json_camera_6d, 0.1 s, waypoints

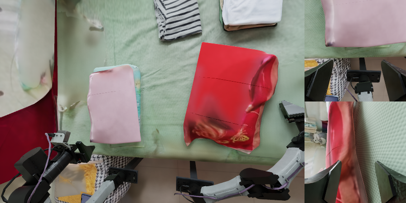R 643 13 651, -12 -95 30, 56 19 81, 60. L -320 212 631, 22 -43 87, 97 -2 -25, 87. Camera 855, -26 -4 -97
{"right": {"position": [0.643, 0.013, 0.651], "rotation": [0.820, -0.264, -0.508, 0.561, 0.188, 0.806], "gripper": 0.060}, "left": {"position": [-0.320, 0.212, 0.631], "rotation": [-0.128, -0.900, -0.416, 0.967, -0.020, -0.255], "gripper": 0.087}}

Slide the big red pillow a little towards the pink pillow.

{"right": {"position": [0.602, -0.022, 0.665], "rotation": [0.790, -0.342, -0.509, 0.580, 0.148, 0.801], "gripper": 0.060}, "left": {"position": [-0.320, 0.212, 0.631], "rotation": [-0.128, -0.900, -0.416, 0.967, -0.020, -0.255], "gripper": 0.087}}
